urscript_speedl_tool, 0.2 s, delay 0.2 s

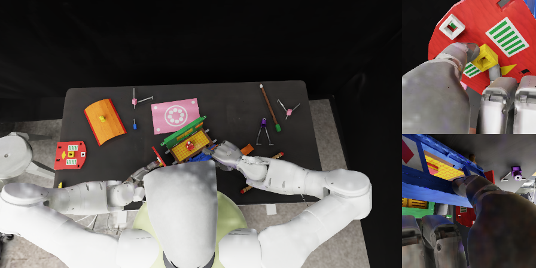R 44 1100 288, -49 84 22, 49 48 -73, 16, tips -39 -81 196, -36 -103 195, -20 -74 103, 1 -77 96, 20 -84 87. L -160 1120 262, 84 -4 54, 3 100 2, 22, tips -44 77 198, -42 109 198, -20 74 102, 0 76 96, 18 82 86. Camera 1217, 1 94 33, 100 -1 0

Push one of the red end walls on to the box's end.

speedl(in_tool([0.001, -0.012, 0.002, -0.14, 0.01, 0.03]), a=5) # right
rq_move(255) # right
set_thumb([0.000, 0.000, 0.000]) # right
set_index([0.000, 0.000, 0.000]) # right
set_middle([0.000, 0.000, 0.000]) # right
set_ring([0.000, 0.000, 0.000]) # right
set_little([0.000, 0.000, 0.000]) # right
speedl(in_tool([0.000, 0.000, 0.000, 0.00, 0.00, 0.00]), a=5) # left
rq_move(255) # left
set_thumb([0.000, 0.000, 0.000]) # left
set_index([0.000, 0.000, 0.000]) # left
set_middle([0.000, 0.000, 0.000]) # left
set_ring([0.000, 0.000, 0.000]) # left
set_little([0.000, 0.000, 0.000]) # left
